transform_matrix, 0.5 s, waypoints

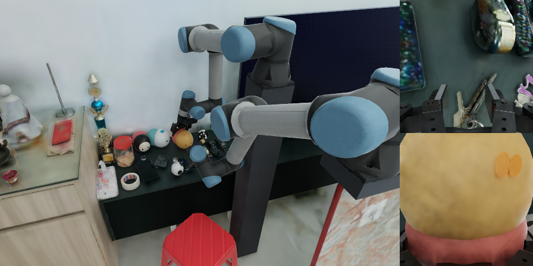R 286 -728 201, 23 -3 -97, 90 38 20, 85. L 234 -424 208, -24 -58 -78, -95 -2 31, 38. Camera 562 623 1212, -24 -77 -59, -96 29 0
right matrix: -0.362 0.904 0.226 0.286 0.925 0.379 -0.034 -0.728 -0.116 0.197 -0.973 0.201; gripper: 0.085
left matrix: 0.194 -0.951 -0.242 0.234 -0.815 -0.019 -0.579 -0.424 0.546 0.309 -0.778 0.208; gripper: 0.038

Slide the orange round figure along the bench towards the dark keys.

right matrix: -0.247 0.969 -0.002 0.280 0.969 0.247 0.018 -0.695 0.018 0.003 -1.000 0.203
left matrix: 0.194 -0.951 -0.240 0.234 -0.814 -0.019 -0.580 -0.424 0.547 0.308 -0.778 0.208
